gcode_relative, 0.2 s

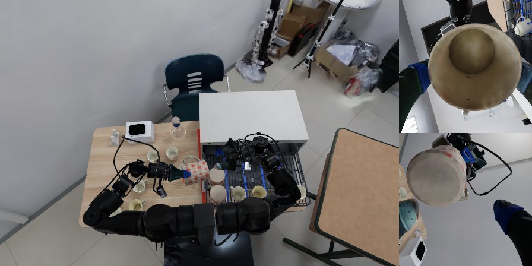R 223 -56 414, -31 95 7, 20 -1 98, 79. L 185 57 393, -11 -98 -19, 38 14 -92, 81. Camera -129 16 1263, 50 -2 -87, -7 -100 -2

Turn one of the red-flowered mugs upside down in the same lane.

T1 G91 G1 X-11.5 Y3.4 Z-3.0 A-2.2 B-0.6 C4.9 S80.0
T2 G91 G1 X-11.7 Y4.5 Z6.8 A-1.9 B-5.9 C-6.2 S39.9
